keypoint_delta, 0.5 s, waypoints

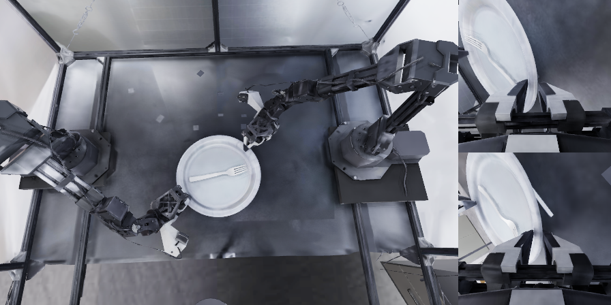R 56 807 284, -48 76 -43, 58 65 50, 13. L -131 811 117, 50 75 43, -54 66 -52, 13. Camera 870, 0 95 31, 100 0 0

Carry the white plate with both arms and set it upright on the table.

R484526486510510506495494494 L483526483508490509495507495
